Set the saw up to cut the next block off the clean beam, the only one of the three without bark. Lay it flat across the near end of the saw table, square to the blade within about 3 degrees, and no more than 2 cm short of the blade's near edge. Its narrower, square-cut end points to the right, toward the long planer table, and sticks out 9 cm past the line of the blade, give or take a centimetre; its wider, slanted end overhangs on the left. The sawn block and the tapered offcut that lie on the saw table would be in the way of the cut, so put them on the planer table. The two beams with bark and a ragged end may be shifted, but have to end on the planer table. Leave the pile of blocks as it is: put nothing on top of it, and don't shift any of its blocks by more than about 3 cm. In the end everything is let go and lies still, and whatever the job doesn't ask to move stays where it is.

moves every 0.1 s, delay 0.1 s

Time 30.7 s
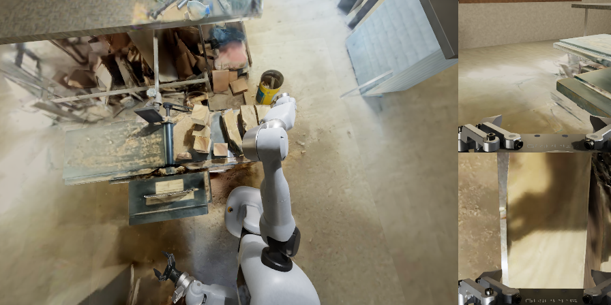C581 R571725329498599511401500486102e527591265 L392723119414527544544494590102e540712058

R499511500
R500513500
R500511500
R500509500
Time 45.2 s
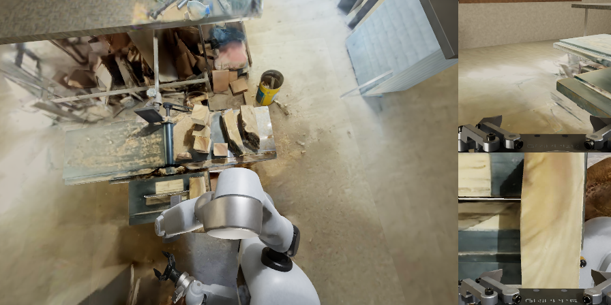C581 R440704200501600493599500515101e506567234 L392723119414527544544494590102e540712058

R486461520504501500500
R488468517503501500500
R493483512
R497493508
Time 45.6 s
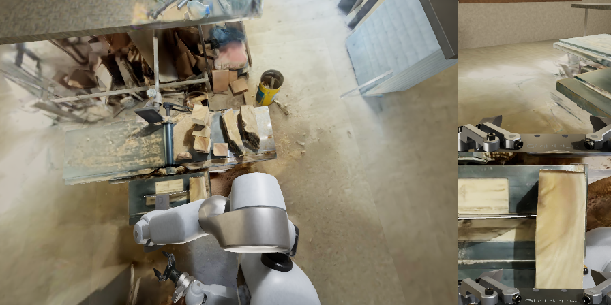C581 R434689206499600497599501515101e512562232 L392723119414527544544494590102e540712058

R502501505
R503504504
R504505504
R504505504
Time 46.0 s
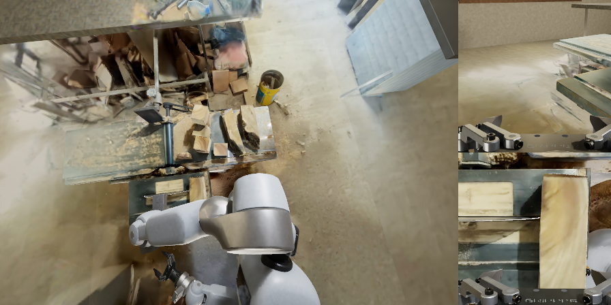C581 R434688206499600497599501515101e513562232 L392723119414527544544494590102e540712058

R504505504
R504505504
R504505504
R503505502
R502504501
R501502501
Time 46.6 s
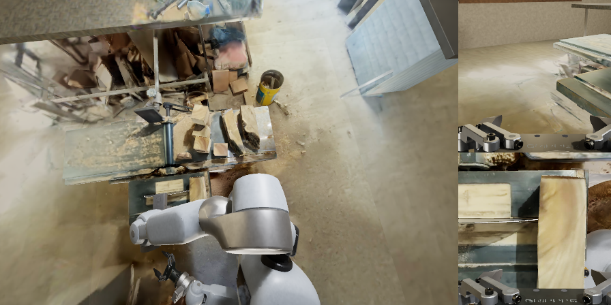C581 R435689207500600497599500515101e513562231 L392723119414527544544494590102e540712058

R501501501
R501502501
R501502501
hold
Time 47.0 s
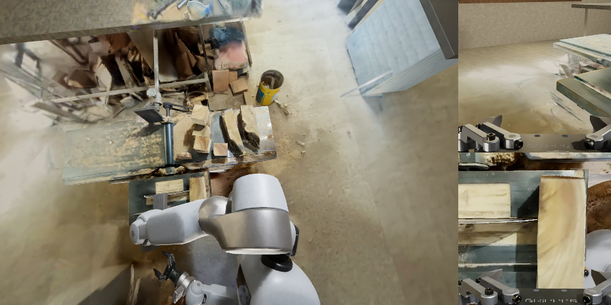C581 R435689207500600497599500515101e512562231 L392723119414527544544494590102e540712058

hold
hold
hold
hold
